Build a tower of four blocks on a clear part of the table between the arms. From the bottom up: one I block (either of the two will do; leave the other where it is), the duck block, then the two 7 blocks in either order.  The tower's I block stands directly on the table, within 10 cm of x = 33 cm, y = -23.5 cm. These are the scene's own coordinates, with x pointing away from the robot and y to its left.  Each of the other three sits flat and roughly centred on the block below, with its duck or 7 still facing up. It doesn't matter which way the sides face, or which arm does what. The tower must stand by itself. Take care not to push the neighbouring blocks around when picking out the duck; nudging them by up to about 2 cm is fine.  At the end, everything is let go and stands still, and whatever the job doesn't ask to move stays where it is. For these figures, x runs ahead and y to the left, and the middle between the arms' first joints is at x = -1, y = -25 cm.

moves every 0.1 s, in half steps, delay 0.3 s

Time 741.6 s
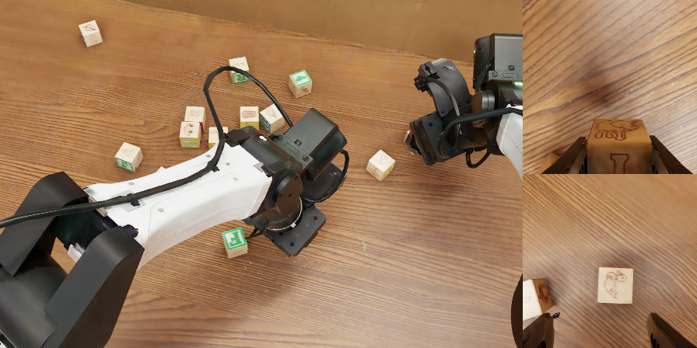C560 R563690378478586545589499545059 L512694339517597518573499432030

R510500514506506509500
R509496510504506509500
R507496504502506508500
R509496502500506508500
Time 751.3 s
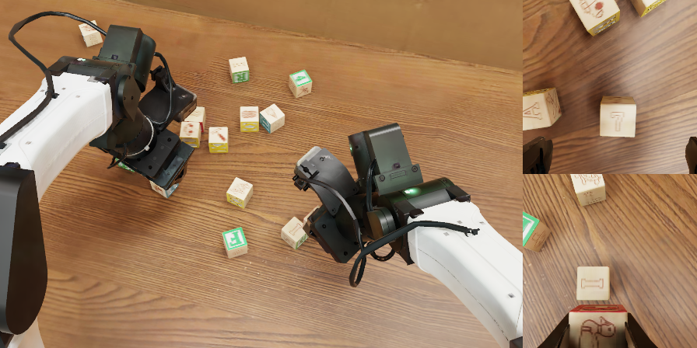C560 R519689339458584534567503574029 L464688364514596523584501446076

R500476494506504500490 L496520485496502499500
R500476494506504500490 L497514488
R500476494506504500490 L500510492
R501478496506504500490
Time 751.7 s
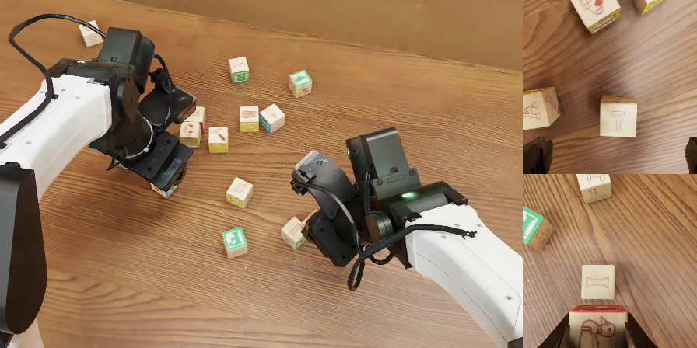C560 R519689339458584534567503574029 L463689363514597522584500446076

R501488498
hold
R501504498
hold
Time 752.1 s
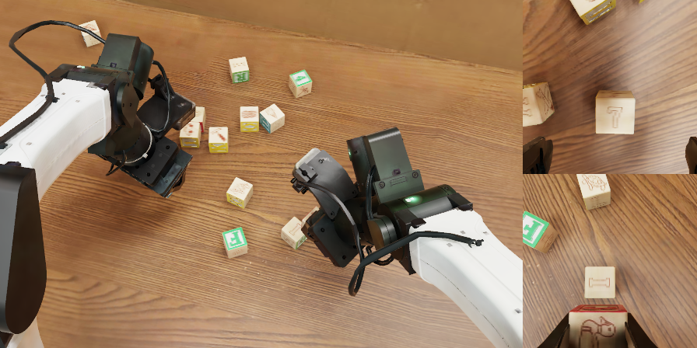C560 R519685338459583538569501573029 L463691362514597521584499445076

hold
hold
hold
R491504504 L502508499500500500483
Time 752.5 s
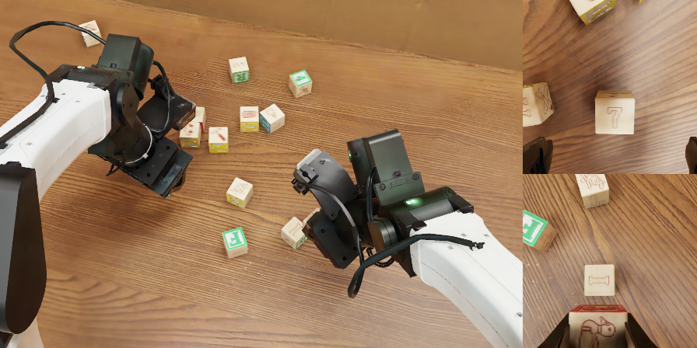C560 R519686338459583538569501572029 L463691362514597521584499445076

R483506506500496500490 L506516500500502500483
R471516516 L509530502498502501491
R468524527 L509540502
R473526530 L508538498
R482530527 L505536495
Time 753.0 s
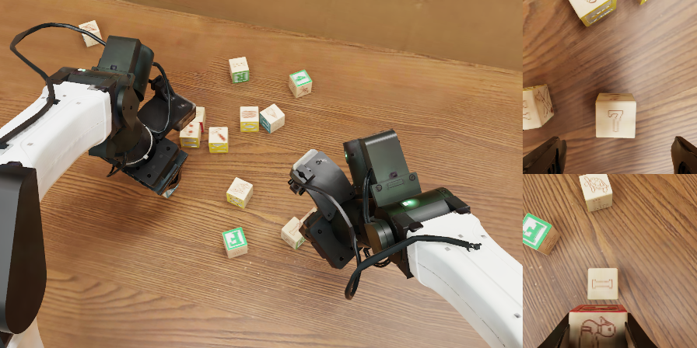C560 R516686338458583538568501574029 L463693363515596522584500445059

R488526526 L505530497
R488528524 L505530497
R489530520 L505530495
R492528517498498501490 L505522495
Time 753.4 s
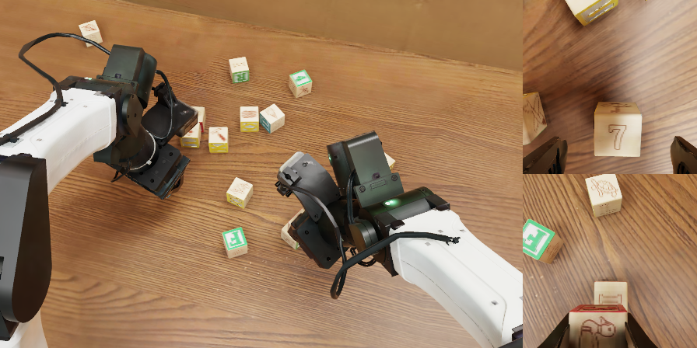C560 R514689340458583537567501574029 L463697363515596522584500445059

R494528516 L504520499
R494528516 L504520501
R494532516 L505522503
R493532514 L505522503
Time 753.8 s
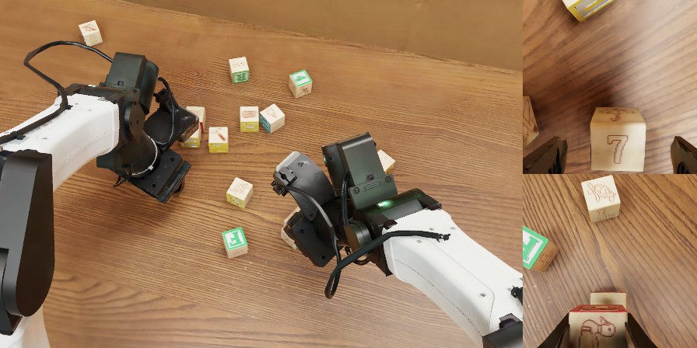C560 R513691341458582538567500574029 L463700363515597521584499445059

R495526514 L504516501
R495518512 L504510501
R497516511 L504506501
R497514511 L506506500
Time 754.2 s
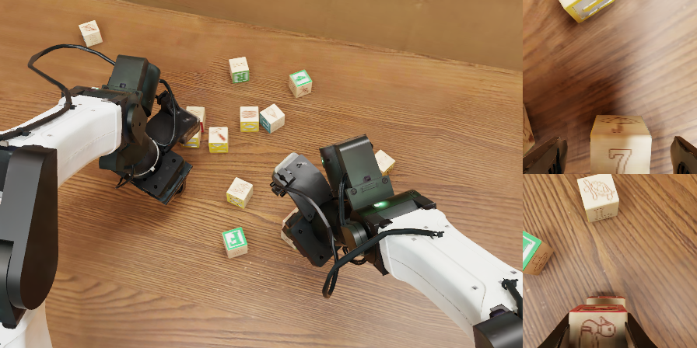C560 R513694342458582538567501574029 L464702364515597521584499445059

R497514511 L504506501
R497516511 L504506501
R495510512 L504504501
R496500509 L505500503
R498498507 L505498503
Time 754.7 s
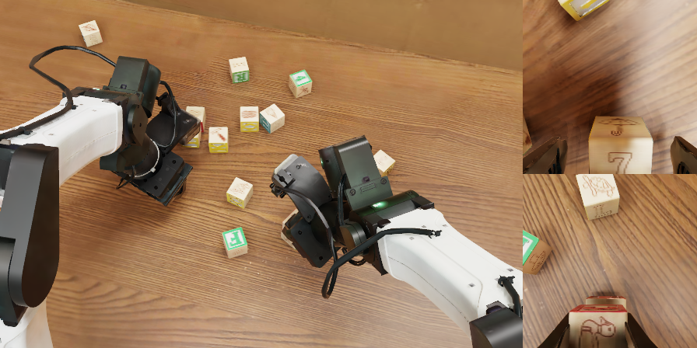C560 R513696342458583537567501574029 L464703363515597520584499445059

R499498504 L505498503
L503498503
L501498504
L499498504
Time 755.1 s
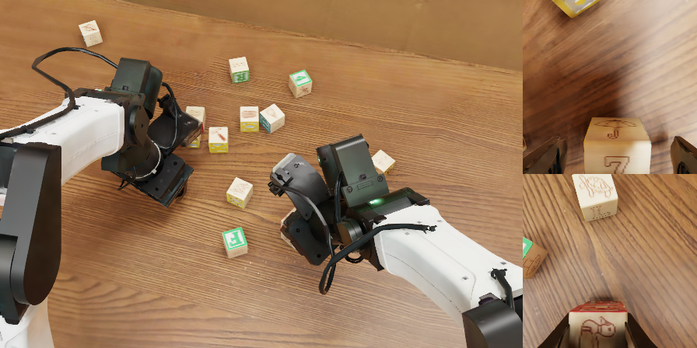C560 R512696343458583537567501574029 L464704363515597520583499445059

L499496504
L499496504
L499496504
R500500500499500498540 L499496504502500499460
R500500500499500498540 L499496504502500499460
R501502498498502499531 L499496504502500499482
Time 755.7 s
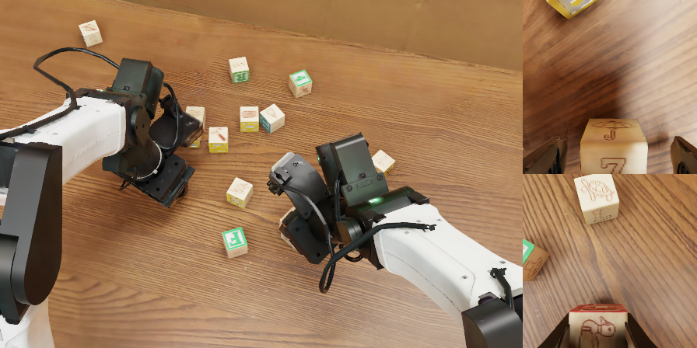C560 R512696343457583537567501575029 L464704363515597519583499445059

R503504497498502499508 L498498501500500500489
R503504497 L499498502500500500489
R503504497 L499498502500500500489
R503504497
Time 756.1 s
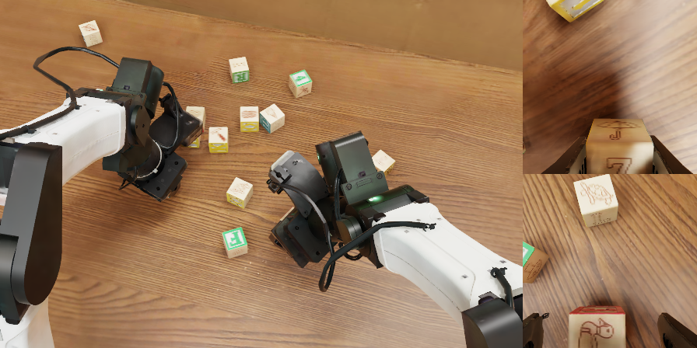C560 R511695343457583537567501575075 L464703363515597520583499445030

R503504497
R501490504
R496476509
R498448515 L501488504
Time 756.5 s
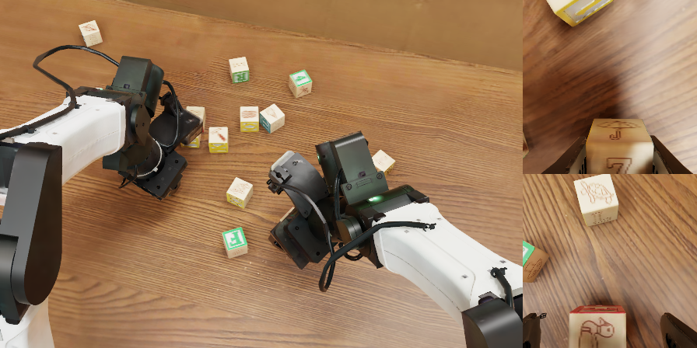C560 R512695343457583536567502575075 L464703364515597521583499445030

R501428518 L504474507
R519424524504502499500 L517458502
R532416535506500500500 L529452492502502499490
R550420549508500500500 L546448480502504499490
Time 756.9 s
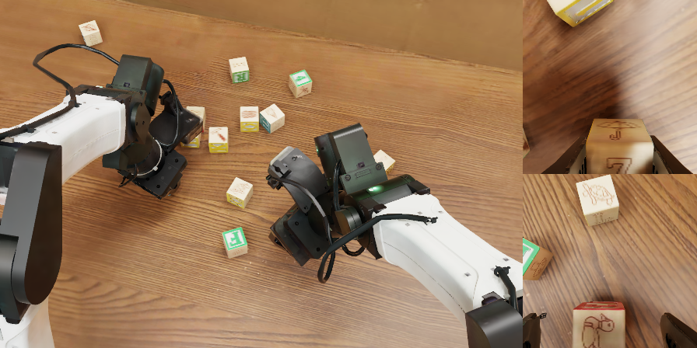C560 R512692343459585533567504574075 L464702364515597520583499445030

R559434553508500498500 L556436475506504498490
R561456550505496497500 L562428476510502497490
R558478547501494498500 L564426475510502499490
R559494543499494496500 L565432473510500499490
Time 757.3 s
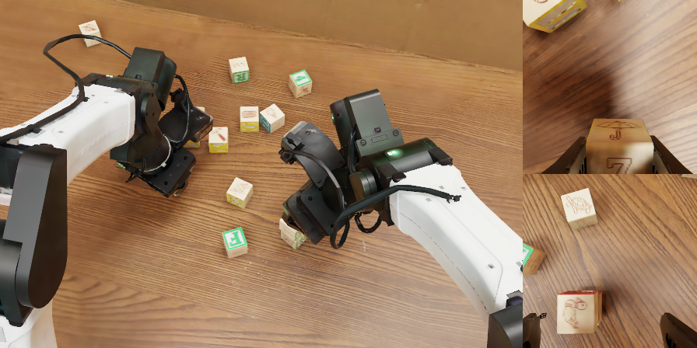C560 R519682348462586533569503572075 L470698361515598515581497441030

R559498543499494496500 L565440471508500498490
R557498543499494496500 L562442469508500498490
R555498545501494498500 L564444469508500498490
R555506544501494498500 L564444467508500498490
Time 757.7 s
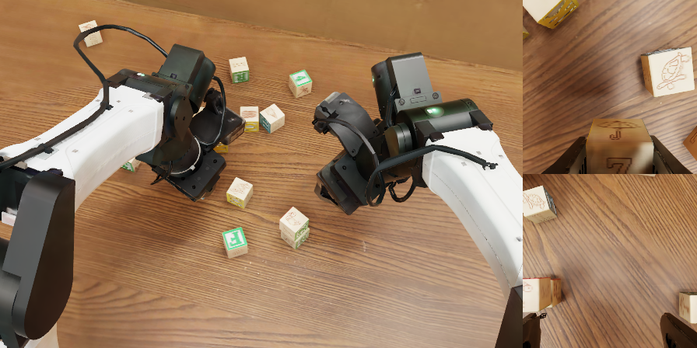C560 R530680355465589531570503572075 L482691355516598516578497437030

R554512542499494498500 L566444466508500498490
R551520536499494496500 L564446467508498498490
R544522534499494498500 L560450470510498497490
R531516523 L540458479508496498490
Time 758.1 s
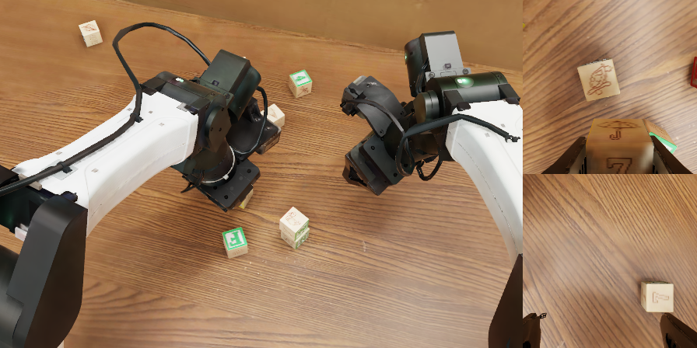C560 R540681362468590528570502572075 L493686349516598514575497434030

R521516517 L533462483507496496490
R516516512502496499500 L527464487507496496490
R511516512 L529466484508498498490
R511514512 L525468485506498498490
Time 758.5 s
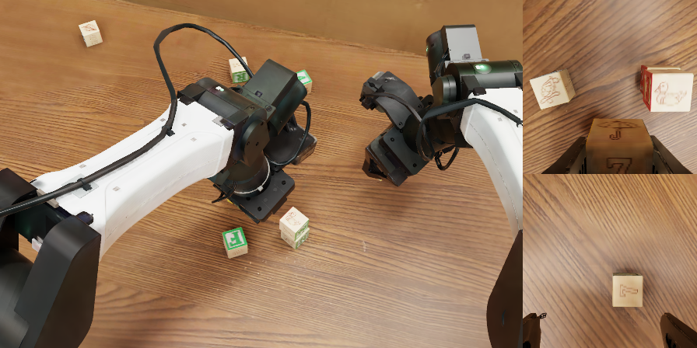C560 R546686366469591527569502572075 L502683345516598515574498432030

R511510512 L520470489506496498490
R511508512 L514476492506496498490
R509510510 L514482490506496498490
R506512509 L514484490
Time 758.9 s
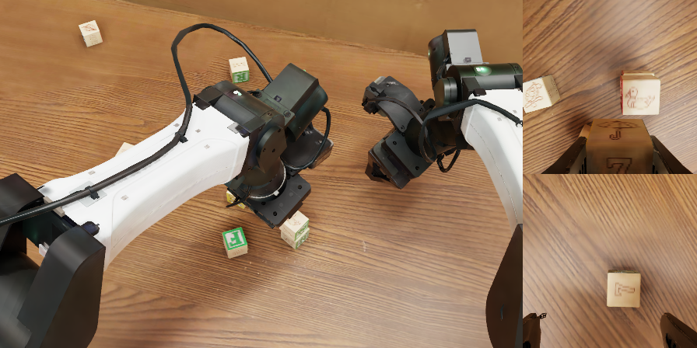C560 R547688367469592525569503573075 L507681342517597515573498431030

R505516505 L514486490504498499490
R507518502 L513486493
R506516500 L507486496
R505514497 L503488497
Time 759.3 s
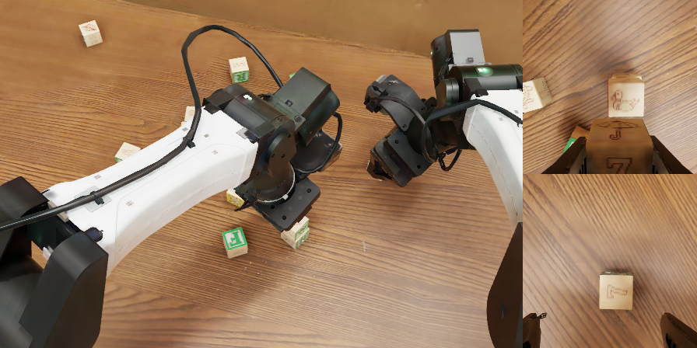C560 R547689368469591527568501573075 L510680340517597516573498431030

R505516495 L500488500
R505516495 L500488500
R505516495 L500488500
R504516493 L499488498
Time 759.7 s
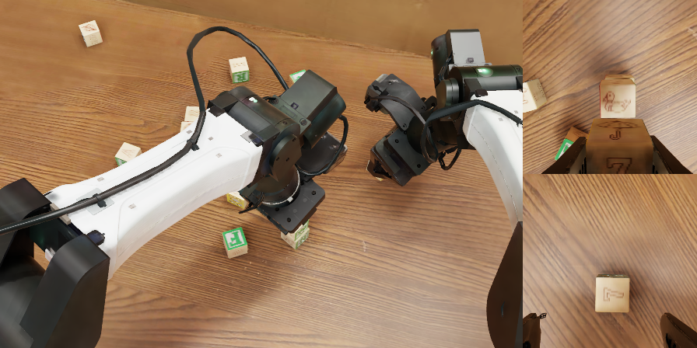C560 R548689369469591528568501573075 L510680340517597516573498431030

R500512494 L499488498
R499508496 L500490500
R498504499 L500490500
L500490500
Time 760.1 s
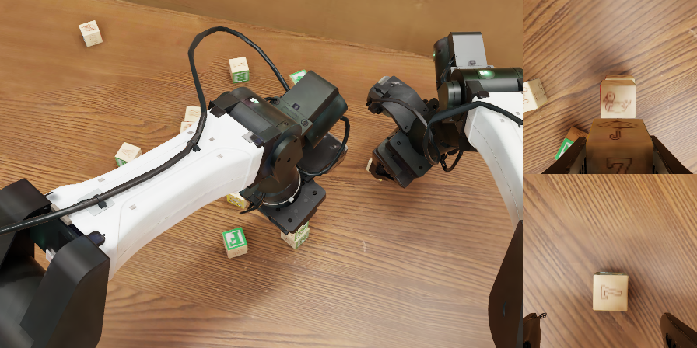C560 R549690368469591527568501573075 L510680340517597517573499432030

L500492500
L500496500
hold
hold
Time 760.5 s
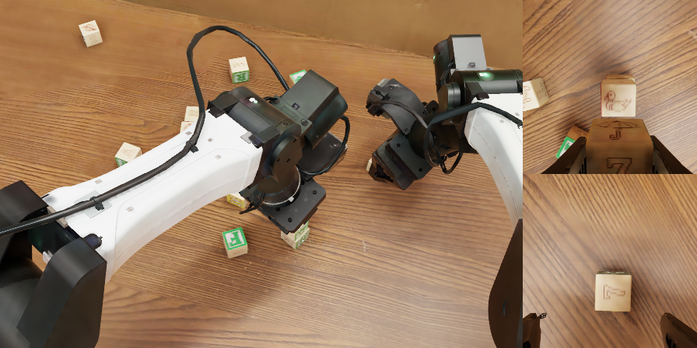C560 R548691368469591527568502573075 L510679340517597518574499432030

hold
R495506505500500500483 L502508499
R490512511500502500483 L502516499
R488526518500504500491 L507528504500498500490
R487530522 L513538509
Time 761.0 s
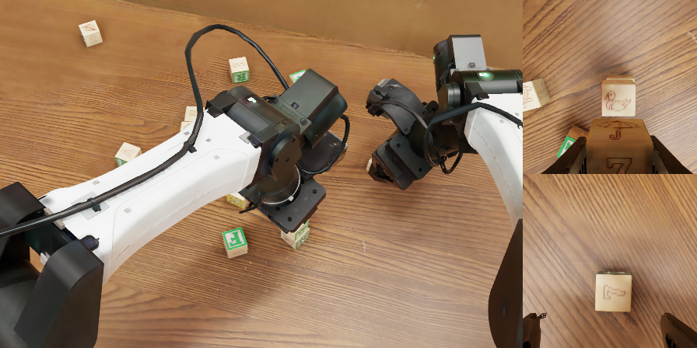C560 R548691368468591527568502573067 L510679340517597518574499432030

R489518520 L507542504
R491514515 L500552500493498506490
R491508515 L498562499491498506490
R492510508 L495564497492498508490
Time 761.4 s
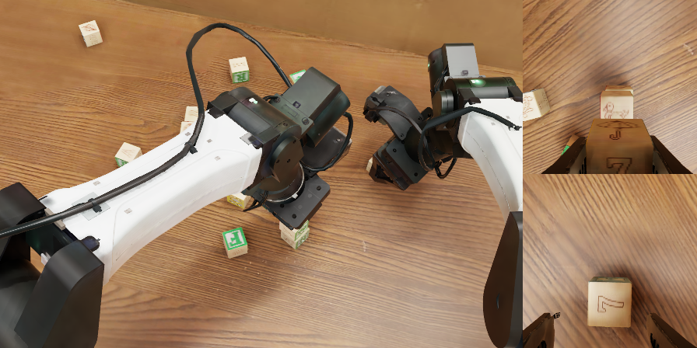C560 R548698369468592525568504573058 L512678342520596521574499432030

R492518500 L492564492490498509490
R493520496 L489562488490498509490
R491518498 L491560490490500509490
R490516503 L492560492490500509490
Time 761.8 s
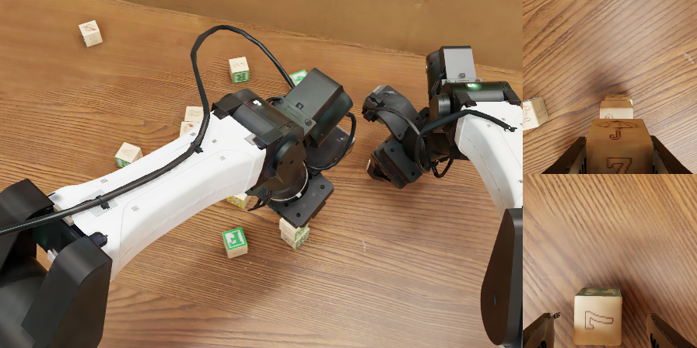C560 R548700371468591528569501573058 L514680343521595522574499433030

R491518504 L495562495492500508490
R491516506 L495560495492500508490
R491508506 L492558492490500509490
R491498506 L489554488490500509490
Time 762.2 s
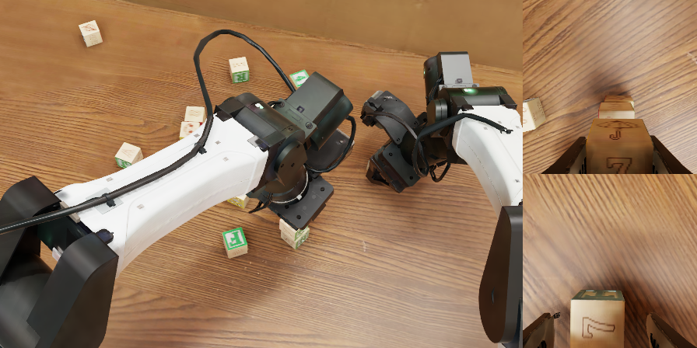C560 R548703371468591527569502573058 L514682344521595522574499433030

R490492509 L489550490490500509490
R489492507 L489548490492500508490
R489492507 L491548490492500508490
R491492506 L491542490491500506490
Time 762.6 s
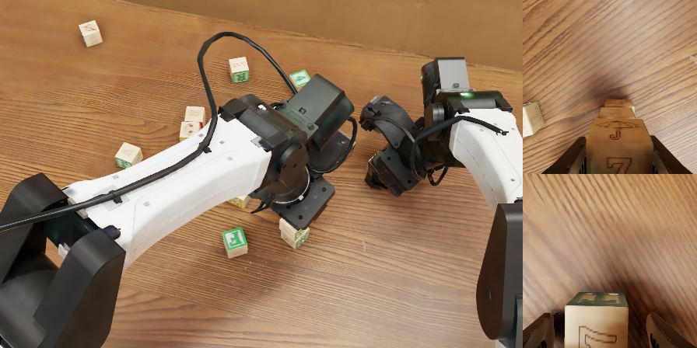C560 R548705371468591526569503573058 L514683344520595522574499433030

R491492506 L494524493495500503490
R493492506 L498508499
R496492507
R500492506
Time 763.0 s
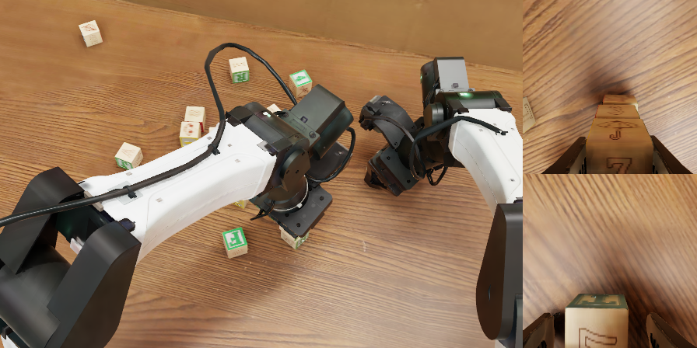C560 R547705371468591526569503572058 L513689343517597518574499433030

R502492506
R502492506
R500492506
R501494504
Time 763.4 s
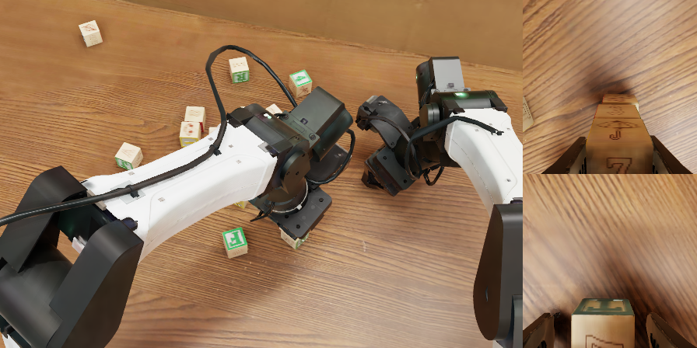C560 R547705371469591526570503572058 L513689343517597518574499433030

hold
hold
hold
R499500498500500500460 L500500500500500500540
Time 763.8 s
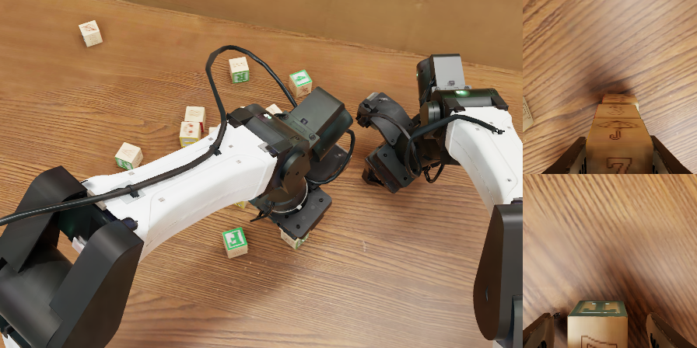C560 R547704372469591527570502572058 L513689343517597518574499433030

R499500498500500500460 L500500500500500500540
R499500498500500500481 L500500500500500500540
R499500498500500500490 L500500500500500500530
R499500498500500500490 L500500500500500500520
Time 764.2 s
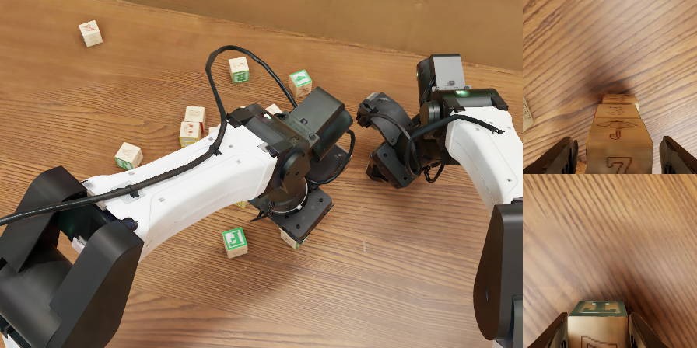C560 R547704372469591527570502572029 L513689343517597518574499433073

R499502498500500500490 L500500500500500500506
hold
R501502496
R500502494
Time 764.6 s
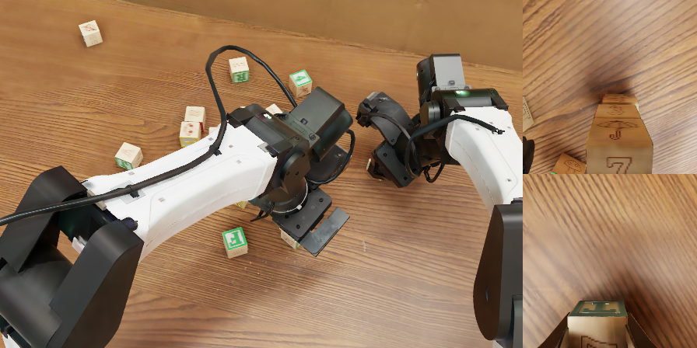C560 R547704372469591528570502572029 L513689343517597518574499433098

R501502496 L505484503
R501502496 L508468508
R499486502 L504440507
R498470509 L505416511
R492444502 L484414500507500494500
R483422506 L466414490509500494500
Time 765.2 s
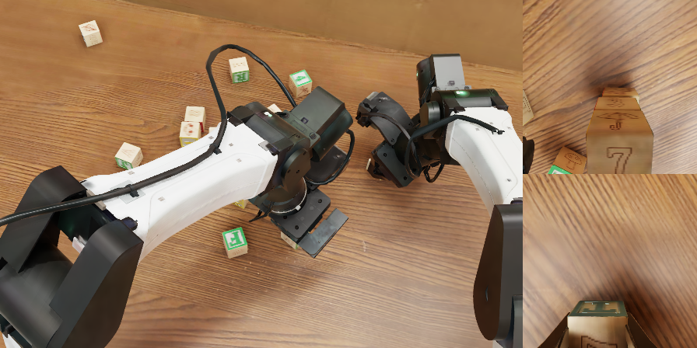C560 R547704372469591528570502572029 L512687342515598516574499433098

R470416487 L447418481509500494500
R460398480510500499490 L433434474507500494500
R467400486513500501490 L446460477
R468408471509500502490 L445472473
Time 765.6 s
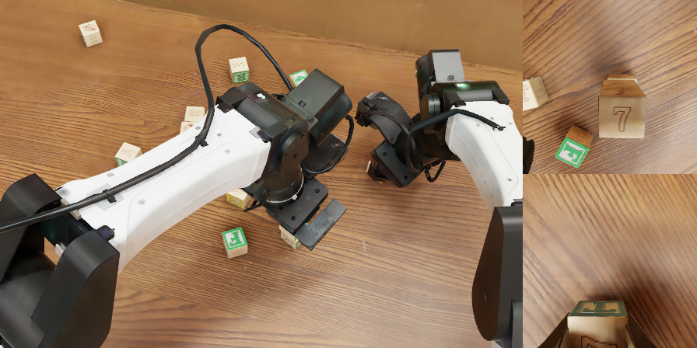C560 R545701369470593522569506572029 L508677340515597517575500434098

R466428457 L439474466
R458438443 L428472461
R451432440 L428470461503504495500
R450428443 L429476459503506495500
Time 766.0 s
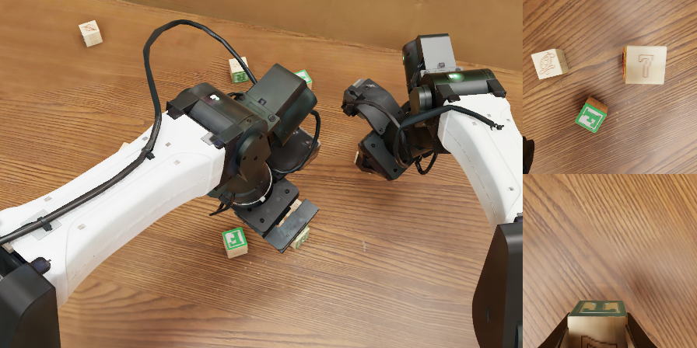C560 R539689365469592526568503573029 L499674336515597517576500435098

R452426444506504500490 L429484457501506498500
R454432444506504500490 L431490458501506498500
R457440447504504501490 L437494463501506498500
R470454464504506501490 L456492472501506498500
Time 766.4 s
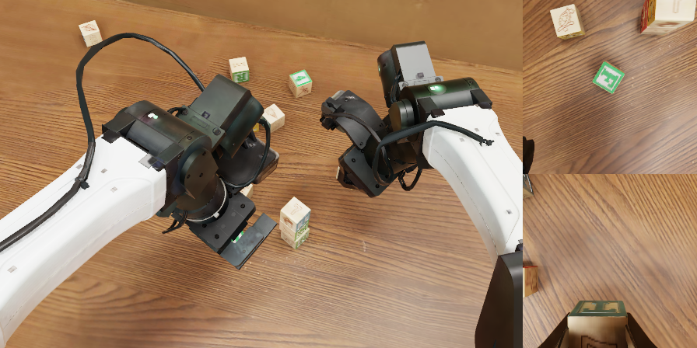C560 R529681353469592524567503574029 L485672329516597518576500435098

R478462471504506501490 L467496476499508498500
R482468470502506499490 L474498478499508498500
R480466472 L474500478499506498500
R481464476506504500490 L478496481
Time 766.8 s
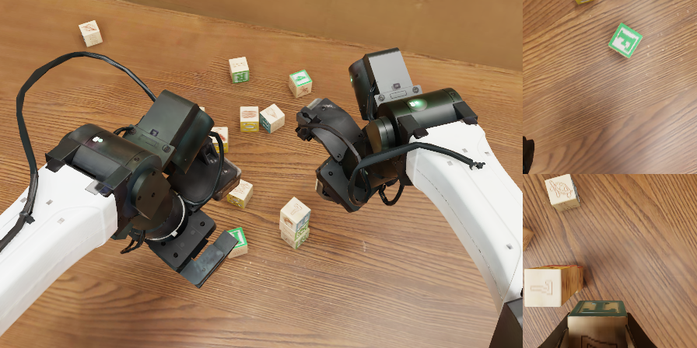C560 R523677347469592525567503574029 L478672326516597519576500435098

R489466480504504501490 L483494484
R492470484504504501490 L488496487
R495474487 L491498488
R492478484 L491498490
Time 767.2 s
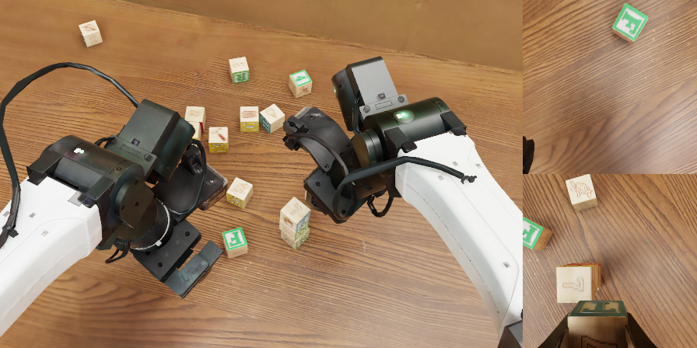C560 R519675343470592525568503574029 L474674324516597518575500434098

R492476486 L494498493
R490476486506502500490 L495496495503502495500
R494474491506502500490 L497494497505502495500
R499474496507502502490 L499492498505502495500
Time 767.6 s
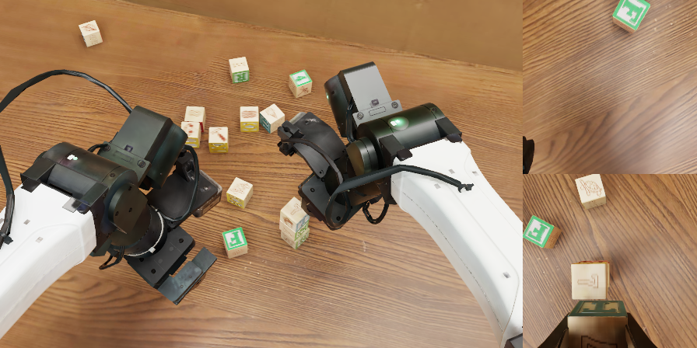C560 R518675340470592524568503573029 L472675322515597517575500434098

R502476499507502502490 L500488500505502497500
R502478499506502500490 L500488500
R502476501 L500490500
R502476501 L500488500
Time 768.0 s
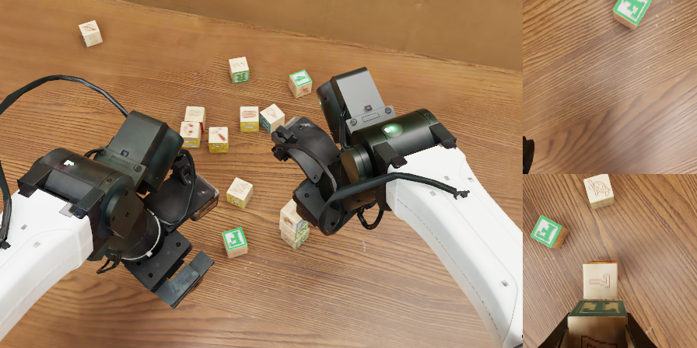C560 R517674339470592524568503573029 L472676322516597517575499434098

R502478499 L500492500
R500486500 L500496500
R500494500
hold
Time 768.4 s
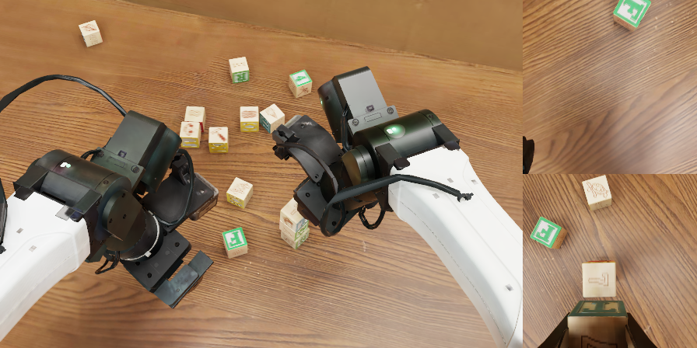C560 R517672339470592527568501573029 L472675322516597519575500434098

hold
hold
R492506502498498501490
R486510504
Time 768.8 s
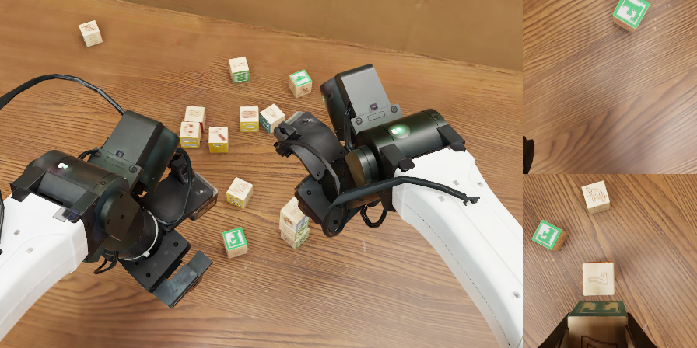C560 R517671339470591528568501573029 L472674322517597519574500433098

R476520510498494501490
R472530518498494501490
R476532521
R483538521
R489534520
R489536515
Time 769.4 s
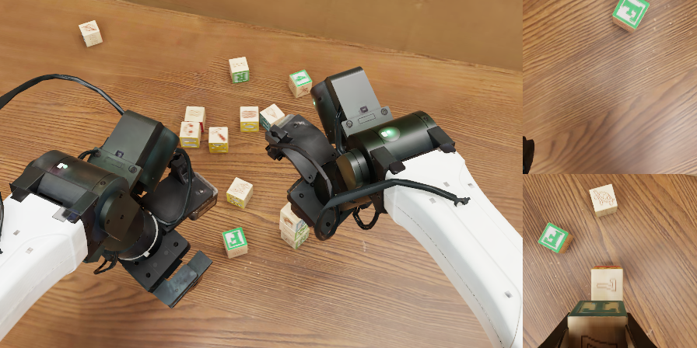C560 R514673339469592526567501574029 L472674322517597519574500433098

R492544508
R495546503493498498490
R498552501491498498490
R497554503491498498490
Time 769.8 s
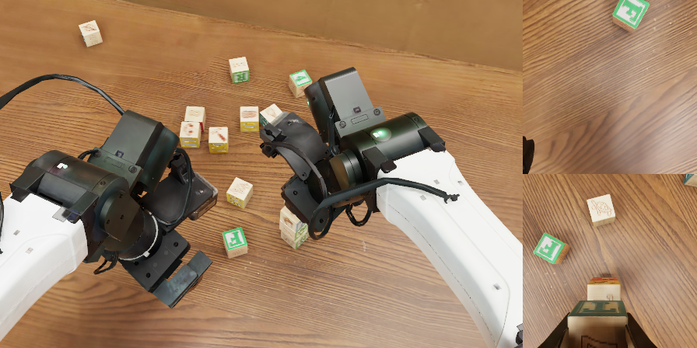C560 R512673342468590530567499575029 L472674322517597519574500433098

R497556505491498496490
R497554503491498496490
R498548501491498498490
R498540501493498498490
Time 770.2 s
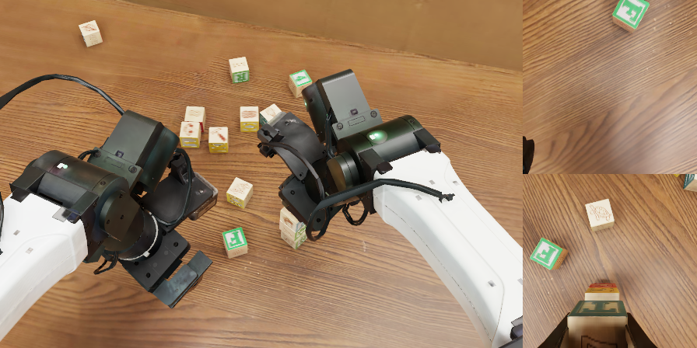C560 R512675343468590530566499575029 L472674322517597519574500433098

R499538498491498498490
R499538498491498498490
R499538498491498498490
R499532498493498498490
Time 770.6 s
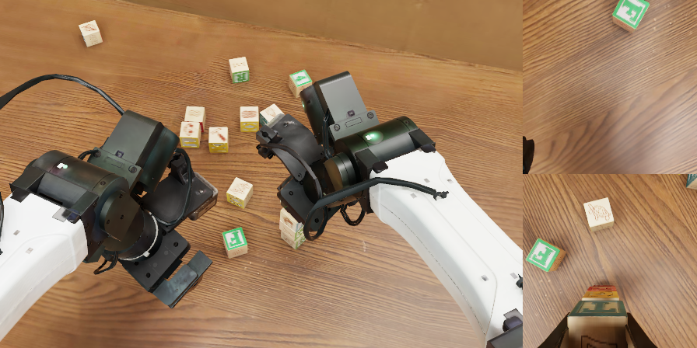C560 R512677343468590529566499575029 L472674322517597519574500433098

R499518498
R499506498
hold
hold
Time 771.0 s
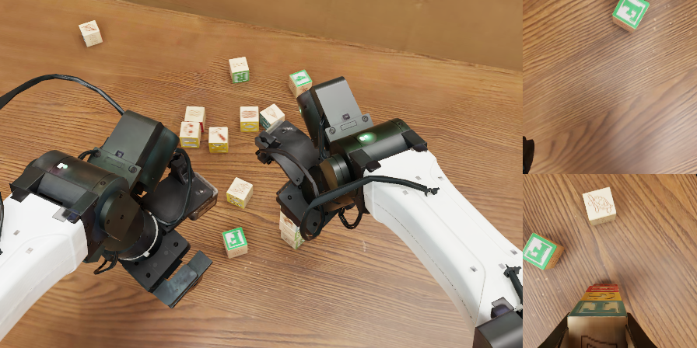C560 R512681343469591526566501575029 L472674322517597519574500433098

R499502498500500500540
R500500500500500500540
R500500500500500500540
R500498500500500500531
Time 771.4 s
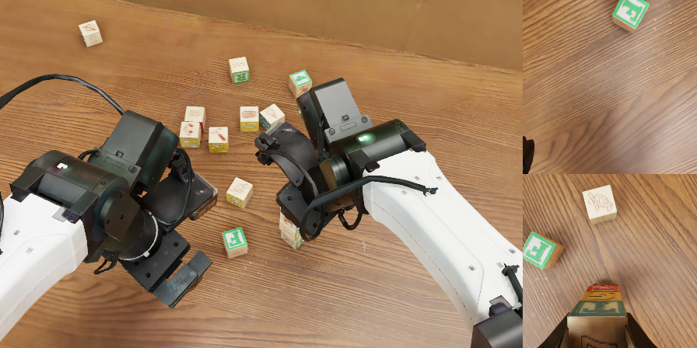C560 R512681343469591526566501575056 L472674322517597519574500433098

R500500500500500500521
R500500500500500500507
hold
hold
